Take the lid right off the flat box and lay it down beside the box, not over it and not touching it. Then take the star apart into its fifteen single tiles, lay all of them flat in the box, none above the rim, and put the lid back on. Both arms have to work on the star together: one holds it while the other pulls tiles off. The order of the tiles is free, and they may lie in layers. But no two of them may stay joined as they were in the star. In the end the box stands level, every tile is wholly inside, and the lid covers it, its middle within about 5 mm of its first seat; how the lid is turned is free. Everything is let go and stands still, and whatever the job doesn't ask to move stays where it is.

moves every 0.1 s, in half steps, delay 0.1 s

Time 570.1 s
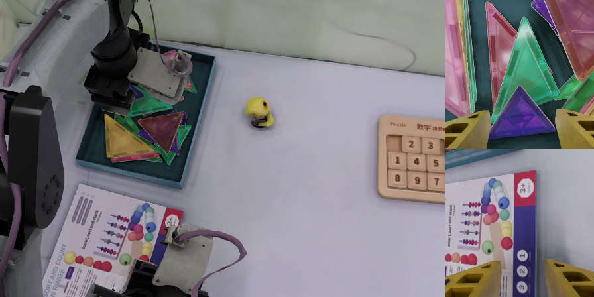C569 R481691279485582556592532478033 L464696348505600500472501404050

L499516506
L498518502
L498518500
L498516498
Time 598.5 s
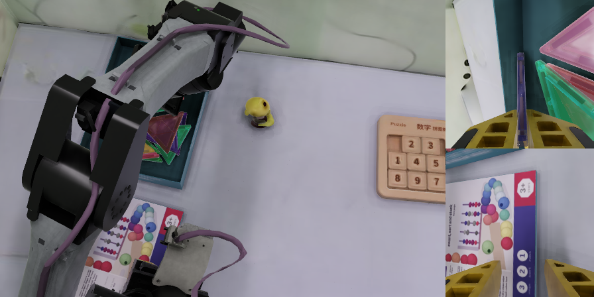C569 R481691279485582556592532478033 L461694349429567520565574484004

L507492505
L505494505
L505494505
L505494507
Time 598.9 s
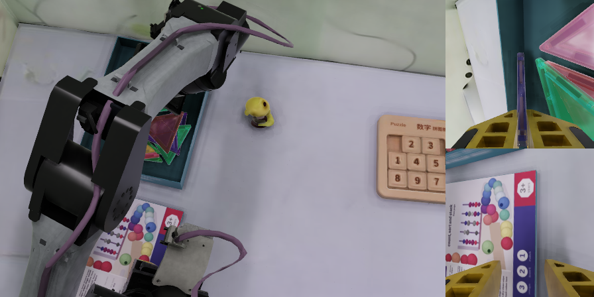C569 R481691279485582556592532478033 L461693349428567520565574484004

L505496505
L503498504
hold
hold
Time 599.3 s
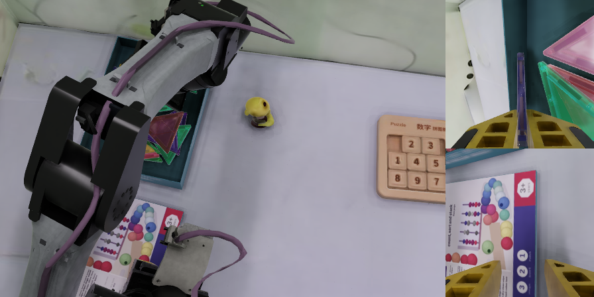C569 R481691279485582556592532478033 L462692350429567521566574485004

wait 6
R514500497
R529500494
R547498489 L506502499498500498497
R555494487 L509500496
R537492493 L509500496
R533494493 L517498491
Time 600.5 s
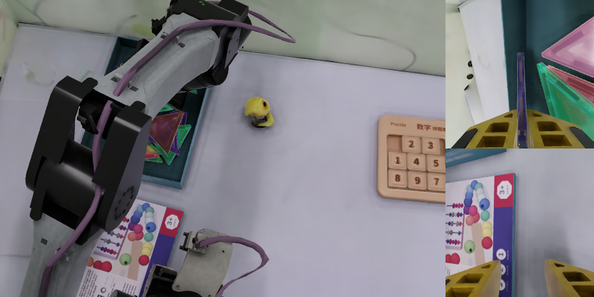C569 R488691277485582556592532477033 L462692350429567521566574485004

R531498494 L520496490
R529500494 L518496490
R516498497 L520500490
R504498499 L518502488
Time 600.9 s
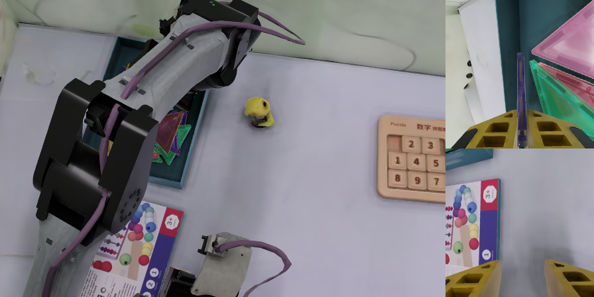C569 R493690276485582556592532477033 L465692349429567521566574485004

L518504488
L516504489
L516504489
L513504491
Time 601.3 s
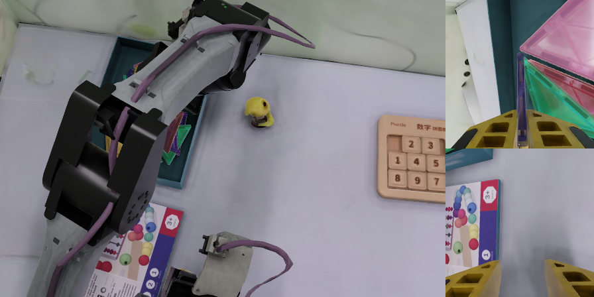C569 R493690276485582556592532478033 L468692348429567521566574484004

L511506492
L511506492
L507506493
L505506493
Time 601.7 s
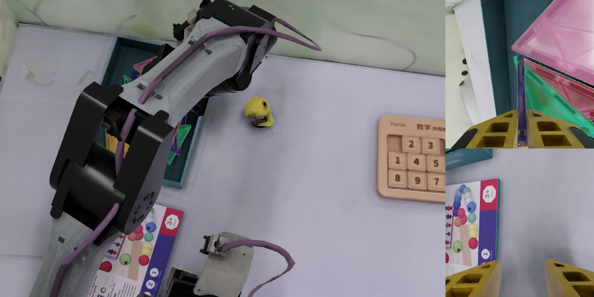C569 R493690276485582556592532478033 L470693348429567521566574485004

L501504494
L501504494
L501502494
L501502494
L499502496
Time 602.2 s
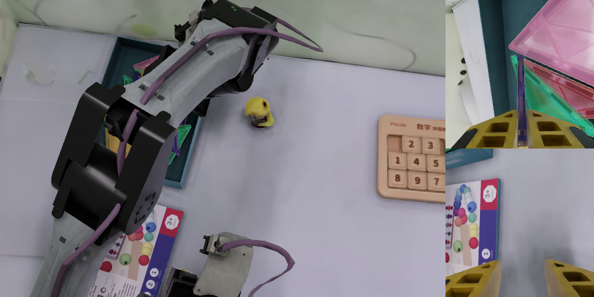C569 R493690276484582556592532478033 L471693348429568521566574485004

L499502496
hold
hold
L500502498498500500514
L500504498
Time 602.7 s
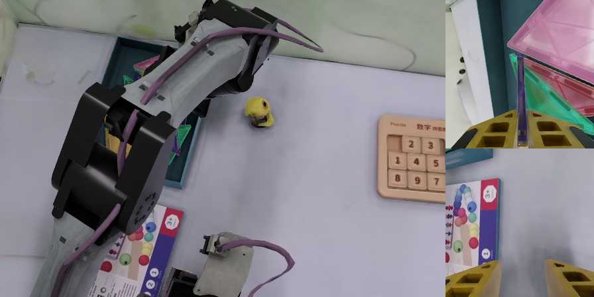C569 R493690276484582556592532478033 L471693347429568520566573485005

L500504500498500500505
L500504500498500500495
hold
hold
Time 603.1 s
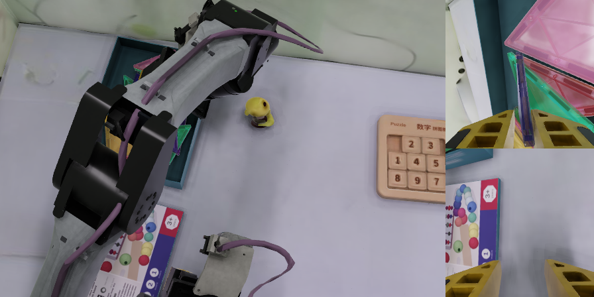C569 R493690276484582556592532478033 L471694347429568519566574484012

L505500503501500494500
L509502502500500490500
L513504504500500488500
L515502503500502488500
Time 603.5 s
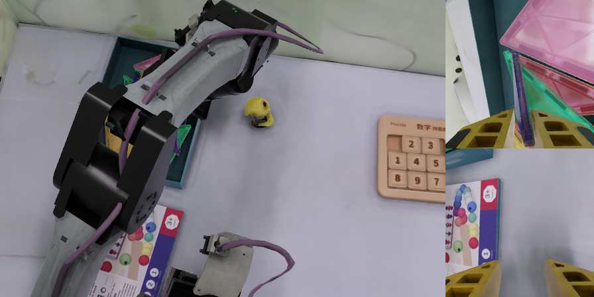C569 R493690276484582556592532478033 L471695346430569518567572484012

L515500505499502486500
L516498507499502486500
L516498507499502484500
L518498507500502482500
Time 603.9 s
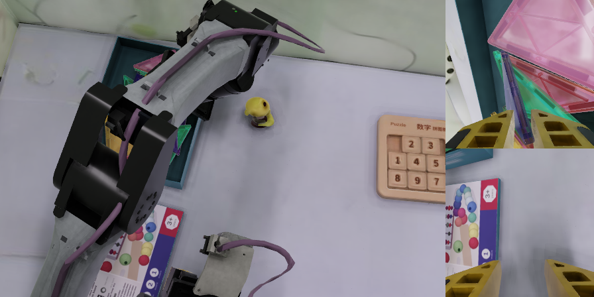C569 R493690276484582556592532478033 L472696346433572517570569482012

L520498506500502478500
L522498508499502476500
L524500508501500471500
L528502507500500469500
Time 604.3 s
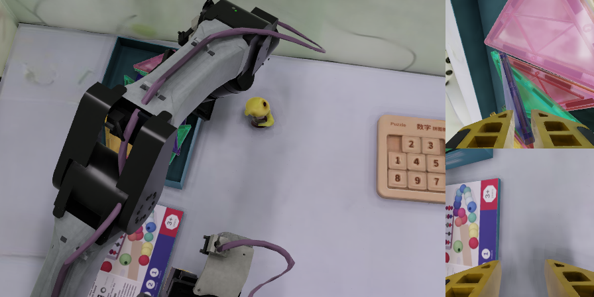C569 R493690276484582556592532478033 L473696346434573517570568480012

L525502505501500473500
L522502506502500477500
L520504506502500479500
L520502506502498479500
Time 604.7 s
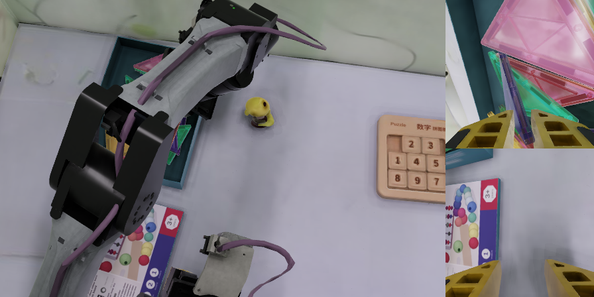C569 R493690276484582556592532478033 L474695346436576516573565479012

L520502506502498479500
L520502506502498479500
L517504505502498481500
L515504505504500487500
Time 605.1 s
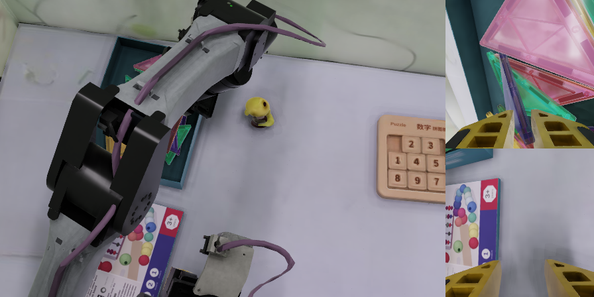C569 R493690276484582556592532478033 L475695346441579516576561480012

L511506504502500491500
L507506503
L504506501
L502506502
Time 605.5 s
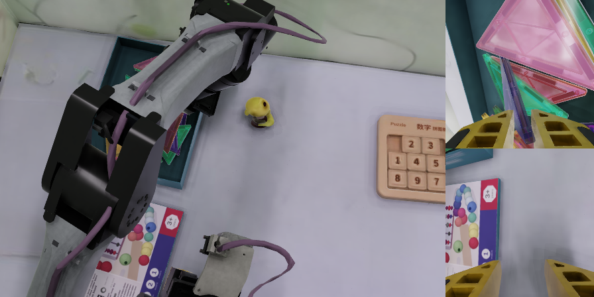C569 R493690276484582556592532478033 L475695346443580516578559480013

L502506502
L504504499500500502500
L506500497501500506500
L502498498504500511500
L494496499505498515500
L492494500507498523500
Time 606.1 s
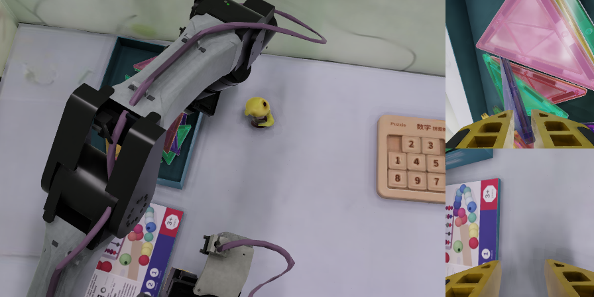C569 R493690276484582556592532478033 L476695346443580516578559480013

L488492500508498529500
L486494503507500533500
L478492500505500538500
L474492501505500536500
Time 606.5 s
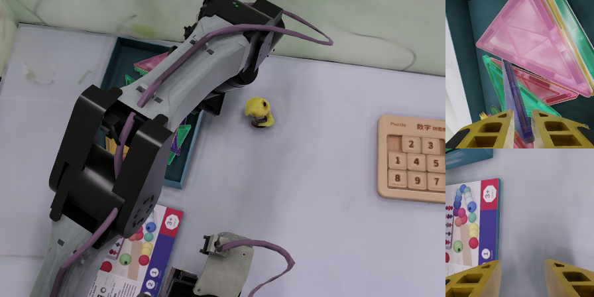C569 R493690276484582556592532478033 L477695347441578518577562483012

L471490499504502532500
L471488499504502530500
L471488499501502528500
L471488499501502528500
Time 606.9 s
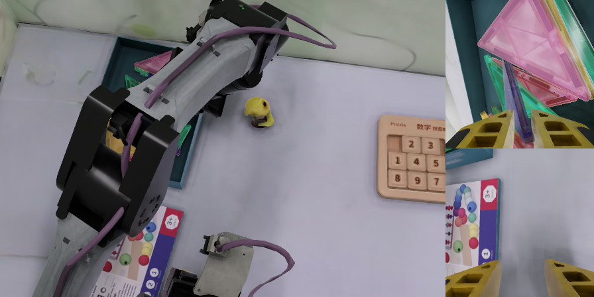C569 R493690276484582556592532478033 L477695347438576519575564485012

L471488499501504528500
L475488499501504524500
L480486502500504520500
L484486503501502514500
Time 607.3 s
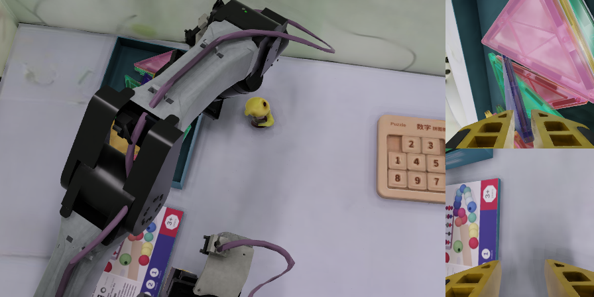C569 R493690276484582556592532478033 L475696346433572518570569484012

L489486504502502510500
L495486505503502506500
L499490504
L501492504
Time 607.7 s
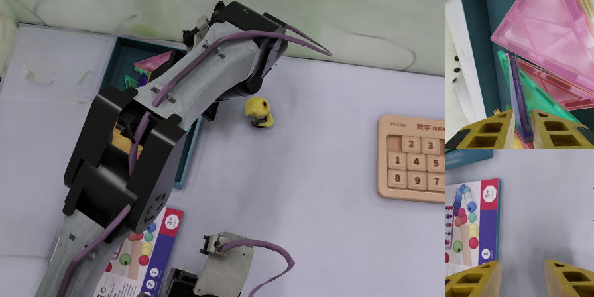C569 R493690276484582556592532478033 L474695346429568519566573483012

L503496504
hold
hold
hold
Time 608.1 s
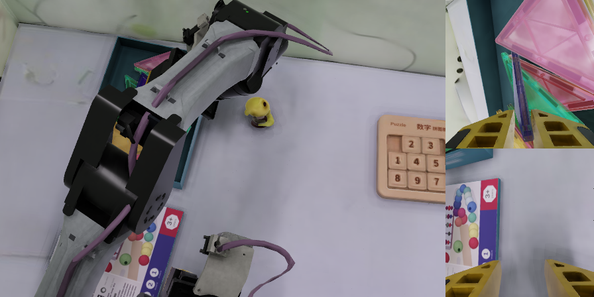C569 R493690276484582556592532478033 L474694347429568519566574484012

hold
L498498500499500496508
L494498501499500494508
L494496501498500492513
L494494501498500488509
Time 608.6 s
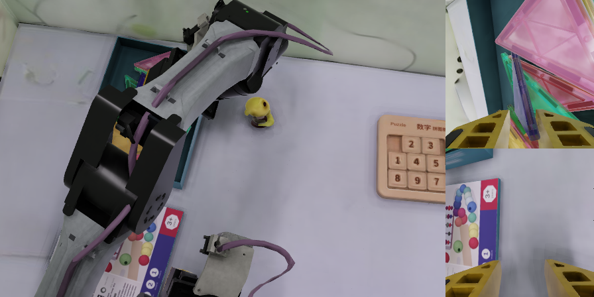C569 R493690276484582556592532478033 L474694347429568520566574483022

L500492500497500484500
L504492501498500480500
L506492501497498476500
L510492500497498472500
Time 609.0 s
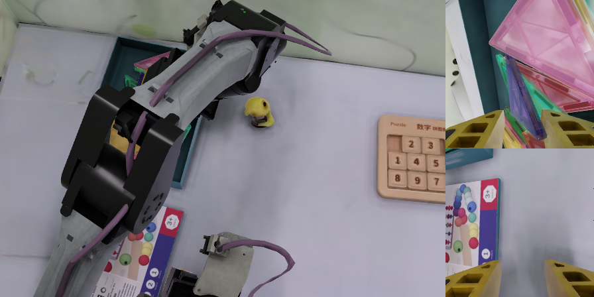C569 R493690276484582556592532478033 L474695347432571519569571482028

L510494500494498471500
L512496500494500471500
L512496500494500471500
L512498500496500470500
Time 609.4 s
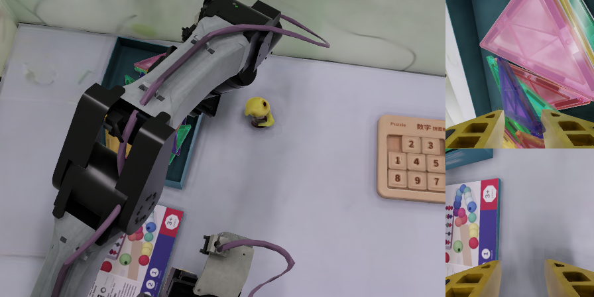C569 R493690276484582556592532478033 L475696347439578516575563480028

L513496502497500472500
L513494502497500472500
L513494504497500474500
L513492502497500474500
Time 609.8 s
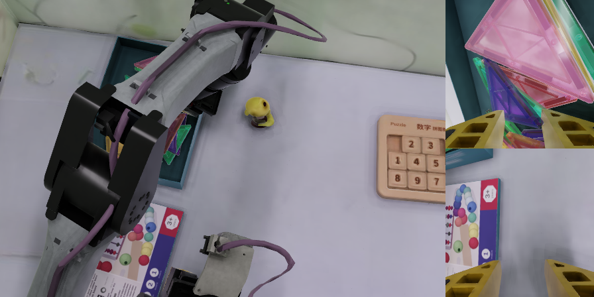C569 R493690276484582556592532478033 L477697347446583515580556479028

L511492502499500476500
L508490500500500478500
L509488502500500480500
L509486504500500480500
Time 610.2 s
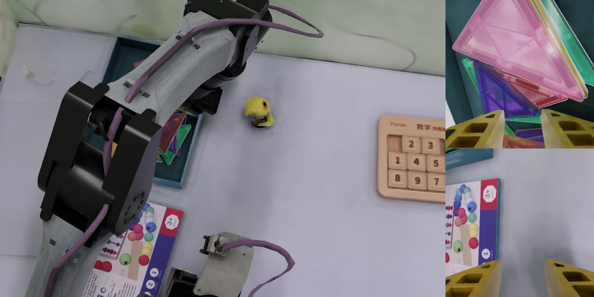C569 R493690276484582556592532478033 L478698346451586513584550478028

L511484502500500480500
L513480502500500480500
L511480502501500484500
L511482502501500485500
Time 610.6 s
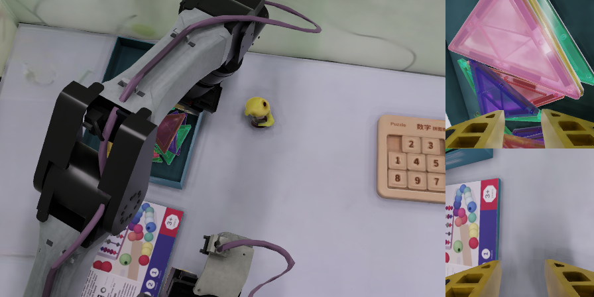C569 R493690276484582556592532478033 L478697346455589511586546479028

L509484502502500487500
L509484502502502487500
L509484502502502487500
L509484502502502487500
L507486503502500489500
